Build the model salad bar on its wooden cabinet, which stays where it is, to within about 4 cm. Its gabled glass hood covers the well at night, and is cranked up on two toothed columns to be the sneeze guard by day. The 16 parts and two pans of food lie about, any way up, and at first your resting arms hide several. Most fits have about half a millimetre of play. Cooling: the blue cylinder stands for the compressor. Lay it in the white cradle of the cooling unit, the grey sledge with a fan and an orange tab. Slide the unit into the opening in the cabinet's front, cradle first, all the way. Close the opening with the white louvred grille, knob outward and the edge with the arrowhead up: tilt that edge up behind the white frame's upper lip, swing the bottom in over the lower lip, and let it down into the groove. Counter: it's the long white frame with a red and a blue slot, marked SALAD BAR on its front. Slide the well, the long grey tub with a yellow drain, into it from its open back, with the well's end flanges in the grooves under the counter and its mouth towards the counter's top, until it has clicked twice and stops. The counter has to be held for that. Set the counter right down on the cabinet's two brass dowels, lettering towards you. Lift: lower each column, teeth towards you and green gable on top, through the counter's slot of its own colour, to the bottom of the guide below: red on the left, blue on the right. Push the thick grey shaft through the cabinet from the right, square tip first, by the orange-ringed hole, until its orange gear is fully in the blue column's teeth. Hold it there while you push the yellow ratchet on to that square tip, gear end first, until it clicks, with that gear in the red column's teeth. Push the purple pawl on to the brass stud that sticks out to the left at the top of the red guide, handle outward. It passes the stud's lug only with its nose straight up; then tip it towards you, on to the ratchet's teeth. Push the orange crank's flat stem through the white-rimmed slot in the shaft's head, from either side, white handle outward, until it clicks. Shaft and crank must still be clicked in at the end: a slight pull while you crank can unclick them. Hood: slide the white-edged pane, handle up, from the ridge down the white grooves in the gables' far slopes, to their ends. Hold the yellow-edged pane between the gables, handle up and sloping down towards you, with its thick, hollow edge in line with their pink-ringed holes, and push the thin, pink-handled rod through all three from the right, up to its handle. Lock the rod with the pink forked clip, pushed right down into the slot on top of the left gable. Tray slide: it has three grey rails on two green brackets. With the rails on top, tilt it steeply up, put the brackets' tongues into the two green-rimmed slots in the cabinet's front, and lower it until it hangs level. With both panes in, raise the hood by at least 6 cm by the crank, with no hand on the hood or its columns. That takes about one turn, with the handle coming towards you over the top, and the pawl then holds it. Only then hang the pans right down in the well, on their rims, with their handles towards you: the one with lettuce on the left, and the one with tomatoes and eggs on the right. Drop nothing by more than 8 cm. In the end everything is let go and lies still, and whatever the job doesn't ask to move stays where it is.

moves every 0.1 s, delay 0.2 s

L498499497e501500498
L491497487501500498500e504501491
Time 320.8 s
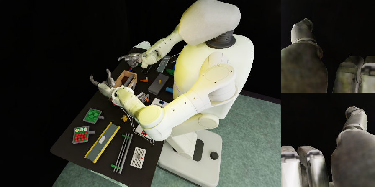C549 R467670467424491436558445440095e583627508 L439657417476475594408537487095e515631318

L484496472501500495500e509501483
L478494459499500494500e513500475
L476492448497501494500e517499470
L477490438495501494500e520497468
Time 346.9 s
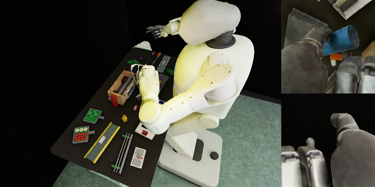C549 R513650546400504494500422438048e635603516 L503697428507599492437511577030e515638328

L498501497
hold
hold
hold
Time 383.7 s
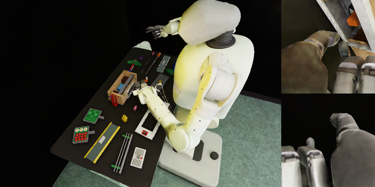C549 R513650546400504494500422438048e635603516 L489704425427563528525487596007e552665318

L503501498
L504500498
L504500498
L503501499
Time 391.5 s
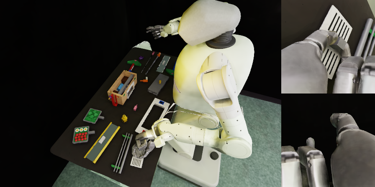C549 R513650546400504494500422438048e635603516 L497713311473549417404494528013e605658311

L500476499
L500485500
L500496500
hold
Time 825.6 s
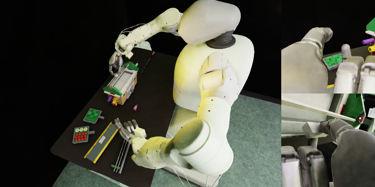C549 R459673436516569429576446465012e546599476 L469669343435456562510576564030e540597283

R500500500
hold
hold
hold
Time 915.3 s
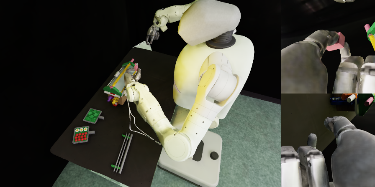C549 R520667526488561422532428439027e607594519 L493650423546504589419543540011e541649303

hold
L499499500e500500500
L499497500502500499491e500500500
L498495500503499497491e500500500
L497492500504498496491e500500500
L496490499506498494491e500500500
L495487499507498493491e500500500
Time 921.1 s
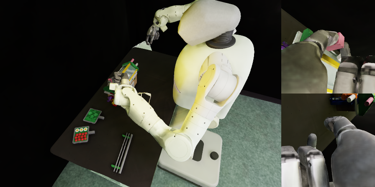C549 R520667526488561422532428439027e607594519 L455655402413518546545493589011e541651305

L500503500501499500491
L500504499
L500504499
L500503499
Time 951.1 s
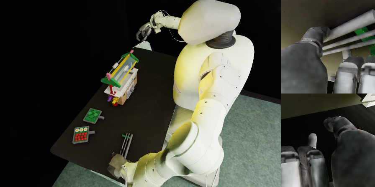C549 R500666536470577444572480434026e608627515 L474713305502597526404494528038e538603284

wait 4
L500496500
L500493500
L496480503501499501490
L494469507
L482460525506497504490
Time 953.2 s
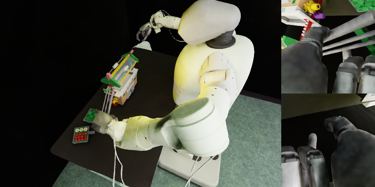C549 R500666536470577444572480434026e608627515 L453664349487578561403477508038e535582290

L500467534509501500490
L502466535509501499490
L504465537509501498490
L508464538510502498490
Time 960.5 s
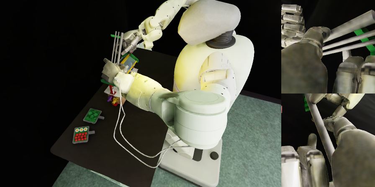C549 R473613410458539418575465444026e568564490 L466621398502548588402484511038e535577293

R499501497
R499501497
R499501497
R499502497
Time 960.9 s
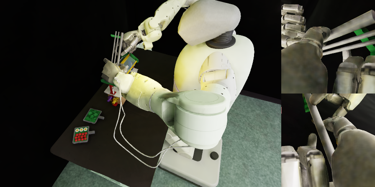C549 R473614409458539418575465444026e567565489 L466621398502548588402484511038e535577293

R499501497
R498499498500499500488e499495495
R497498498500499500488
R499498498500499500479
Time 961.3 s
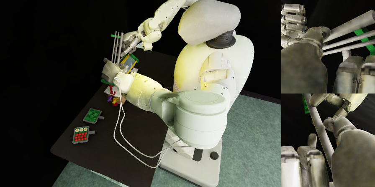C549 R472614408458539418575465444024e566565488 L466621398502548588402484511038e535577293

R500500500500500500486
R500500501500500500491
R499500501500500500491
R499500500500500500491
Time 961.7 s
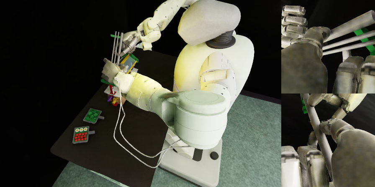C549 R472614407459539418576465445011e566564487 L466621397502548588402484511038e535577293

hold
hold
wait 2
L500500500500500500525
L500500500500500500525
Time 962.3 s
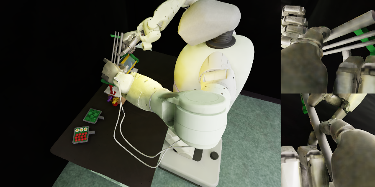C549 R472613407459539418576465445011e566564487 L466621397502548588402484511038e535577293

L500500500500500500516
hold
hold
hold
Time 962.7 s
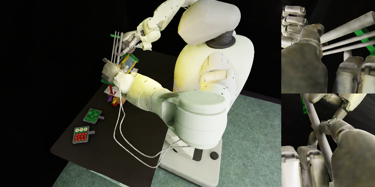C549 R472613407458539418576465445011e566564487 L466621397502548588402484511058e535577293

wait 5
L500498496
L500496493
L500495492
L500496492e507523485
L499496493e506527484
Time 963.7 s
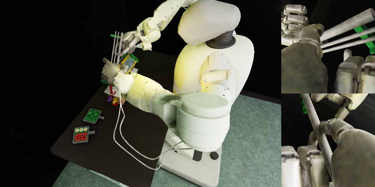C549 R472613407458539418576465445011e566564487 L466620396502548588402484511058e537578291

L499497493
L499498495
L499498496
L500498496e504520492
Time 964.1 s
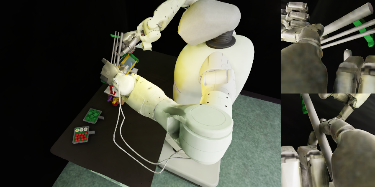C549 R472613407458539418576465445011e566564487 L466619393502548588402484511058e539586286

L500497496e504523491
L499499495
L499499496
L500498497
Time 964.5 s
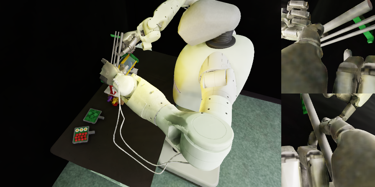C549 R472613407458539418576465445011e566564487 L466618391502548588402484511058e541591284

L500498497e503513496
L500498497e503515496
L499500496
L499499496
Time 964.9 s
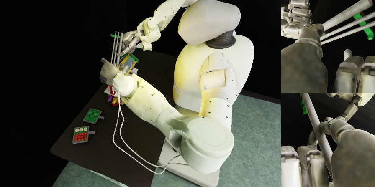C549 R472613407458539418576465445011e566564487 L466617390502548588402483511058e542595282

L499499496
L500498497
L500498497
L500498497
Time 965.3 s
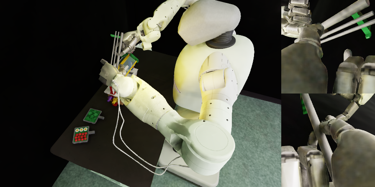C549 R472613407458539418576465445011e566564487 L466616389502548588402484511058e543597282

L499499498e502507498
Le501506499
L500502499
hold
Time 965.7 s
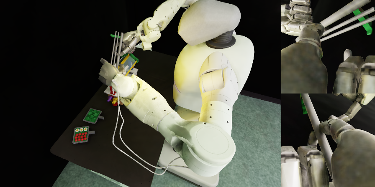C549 R472613407458539418576465445011e566564487 L466615388502548588402483511058e543599281

hold
hold
L501500496501499499500e504505497
L505498486505496496500e516517492
L511496478508494492500e527532488
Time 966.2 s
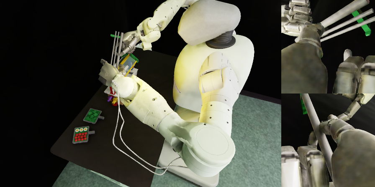C549 R472613407458539418576465445011e566564487 L466616387502548588402484510058e545601280

L516496477511494490500e533544490
L519490485514496492500e530551496
L519491492512498493500e524545501
L513494497508500496500e514529503
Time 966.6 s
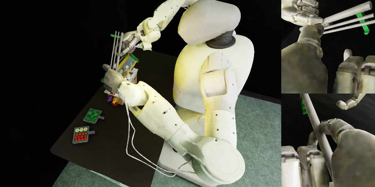C549 R472613407458539418576465445011e566564487 L472614380500536593400494502058e554613277

L505497499504500498500e505512502
hold
hold
hold
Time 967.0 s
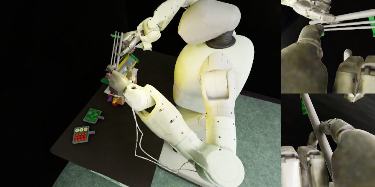C549 R472613407458539418576465445011e566564487 L476612378501527596400500501058e560624278

hold
L499501499e500499500
L497503497499499501500e501497499
L495506495498498501500e501494498
L493509494497497501500e501492498
L490511492496497501500e500490497
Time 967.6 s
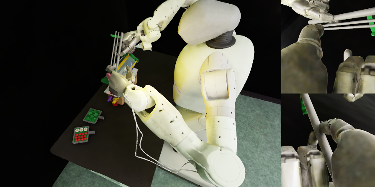C549 R472613407458539418576465445011e566564487 L476613377499527596400499500058e560624277

L489513490495497502500e500487497
L488516490494497502500e500485497
L488518490493497502500e498483497
L488518491493497503500e496482498
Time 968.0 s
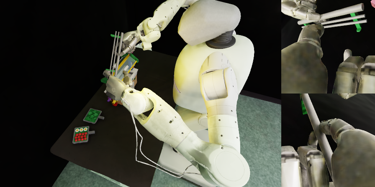C549 R472613407458539418576465445011e566564487 L471618374494533594400497495058e560619276

L488520493493498504500e494482499
L489522495492500504500e491483500
L491523497492501504500e489484502
L492524500492502505500e487485503
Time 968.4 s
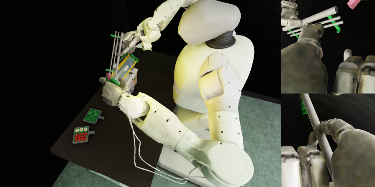C549 R472613407458539418576465445011e566564487 L466625370489542590401491492058e558612276

L493526504493503505500e484488504
L496527507494505504500e482491506
L498528510494506504500e481494507
L501530513495506504500e481498508
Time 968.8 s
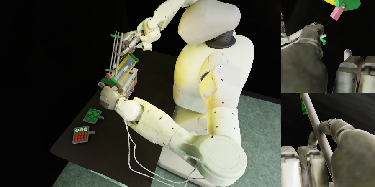C549 R472613407458539418576465445011e566564487 L462635370488551585402483497058e553606277

L504531515497507504500e481502508
L506532515498508504500e481506509
L508533516498508503500e483511509
L512535516499507502500e486515509
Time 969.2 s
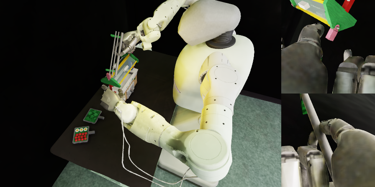C549 R472613407458539418576465445011e566564487 L463648375493556583403476507058e545606280

L515535515501507502500e489518508
L516534514502506502500e491519508
L517533512502505501500e493520507
L517531510502505501500e496520506
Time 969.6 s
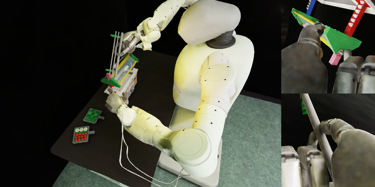C549 R472613407458539418576465445011e566564487 L468661382499555583406472517058e539611283

L518530508502504501500e499520506
L518528507503503500500e501520505
L517526505503503500500e503519504
L517523503502502500500e504517503
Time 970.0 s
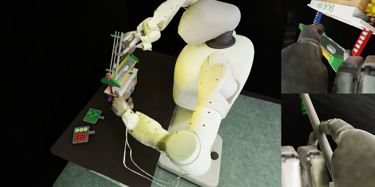C549 R472613407458539418576465445011e566564487 L475674386503553585407470522058e538619286

L515520501502501500500e505514502
L513517500e505512502
L511513500501501500500e505510501
L508509500e503507501
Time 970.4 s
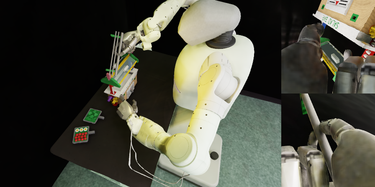C549 R472613407458539418576465445011e566564487 L481683387505550587408469523058e540626287

L504506500e502504501
L502502500e500502501
hold
hold
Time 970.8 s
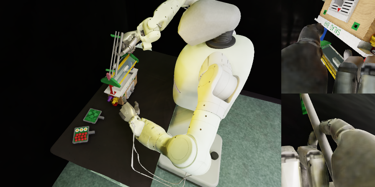C549 R472613407458539418576465445011e566564487 L483686387505549587408468524058e541628287

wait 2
R502503503498502498491e501502503
R505510509493505493491e503508510
R510519518487508486491e505516519
R516528524482511480491e509523527
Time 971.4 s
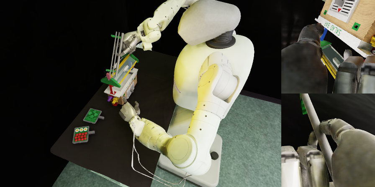C549 R472615408458538418574461445011e567565489 L484686387506549587408468524058e541628287

R523535527477514475491e514530532
R531540528474516471491e519535534
R539542527473517468491e526537534
R545540524473517466491e531537532
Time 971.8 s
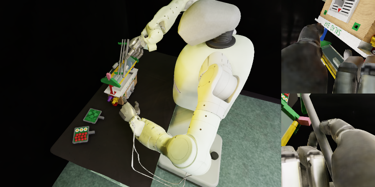C549 R481627418454528416545425451011e572575500 L484686387506549587408468524058e541628287

R549536519473515466491e536536528
R551530514473514468491e539533523
R549523510475513470491e539528518
R545516507479511474491e537522513
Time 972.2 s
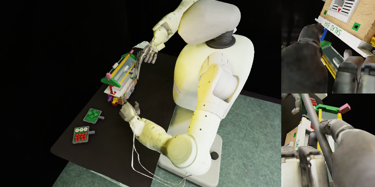C549 R501643426446519418491402483011e584590512 L484686387506549587408468524058e541628287

R538510504483509479491e532516509
R528506502487507484491e524511505
R516503501492504491491e514506503
R506501501497501497491e506503501
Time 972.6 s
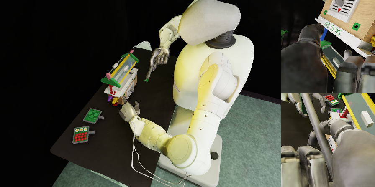C549 R518649428440515421457411516011e598599518 L484686387506549587408468524058e541628287

hold
hold
hold
hold
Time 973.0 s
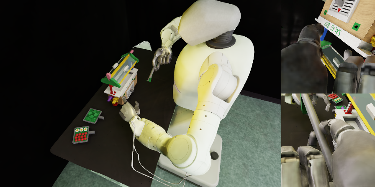C549 R521649429439515422452415521011e601601518 L484686387506549587408468524058e541628287

R495504501e495501499
R482515501501502499491e482504497
R468529500503504499491e467509493
R458540497504504500491e456515488
R455548492503504500491e452520483
R457550488503504500491e453524478
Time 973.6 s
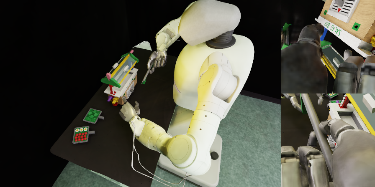C549 R510658430436517425453414520011e592604516 L484686387506549587408468524058e541628287

R464546485504503501491e459524476
R473537484503502501491e469521479
R484523488e482513486
R495508494e493505494
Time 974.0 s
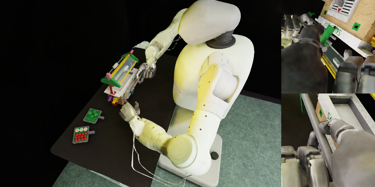C549 R493678425432521430455413518011e575612508 L484686387506549587408468524058e541628287

hold
hold
hold
hold
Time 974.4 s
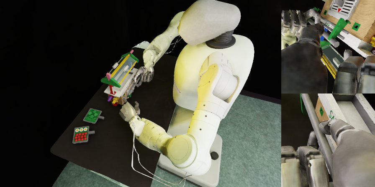C549 R491682423431521430455413518011e571615505 L484686387506549587408468524058e541628287

R498500501501501501491
R497500501
R497501501500500501491
R497501501
R497500501500500501491
R497500501500500502491
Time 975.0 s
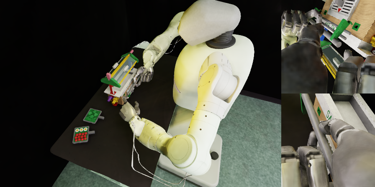C549 R489682424430520431457412518011e570615505 L484686387506549587408468524058e541628287

R497500501
R498500500500500501491
hold
hold
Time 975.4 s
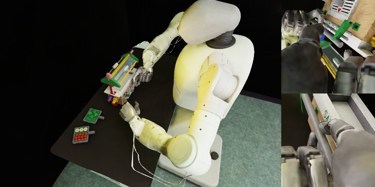C549 R488682424430519431458411518011e570616505 L484686387506549587408468524058e541628287

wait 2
R498500501
R497500501
R497500500
R497500500
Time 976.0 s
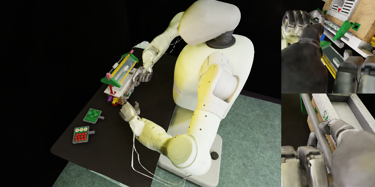C549 R488682424430519431459411518011e570616504 L484686387506549587408468524058e541628287

hold
hold
hold
hold
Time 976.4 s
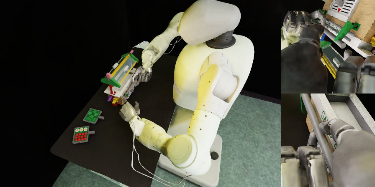C549 R487682424430519431459411518011e569616504 L484686387506549587408468524058e541628287

R499500501
R498500502
hold
R498500501
R497500501
hold
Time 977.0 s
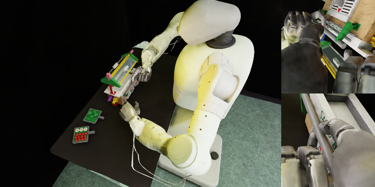C549 R486682425430519431459411518011e569615504 L484686387506549587408468524058e541628287

R499499500
R498499501
R498500501
hold
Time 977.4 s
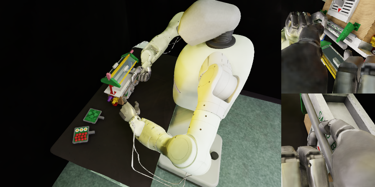C549 R485682425430519431459411518011e569615504 L484686387506549587408468524058e541628287

hold
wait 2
R501500500502500504491
R502501499504500508491
R503502499504501510491
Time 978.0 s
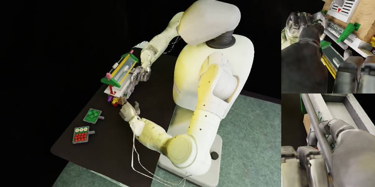C549 R485682425430518431460410517011e569615504 L484686387506549587408468524058e541628287

R503502500503501507491
R502502500502500506491
R502502500503500507491
R503502499504500508491
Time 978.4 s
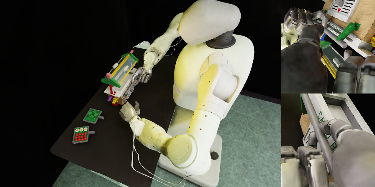C549 R486683425428513432471405513011e571617504 L484686387506549587408468524058e541628287

R502502499503500508491
R501502500502500505491
R502502500502500505491
R502502500503500507491
